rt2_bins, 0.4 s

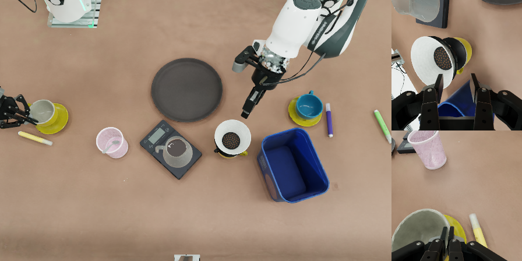R 531 -545 84, 19 63 -75, 84 -51 -21, 6. L 531 184 200, 41 -26 -87, -73 47 -49, 42. Camera 880 28 1038, -32 -1 -95, -1 100 0

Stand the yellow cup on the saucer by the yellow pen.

0 128 128 127 128 129 128 255 129 127 126 128 128 128 135
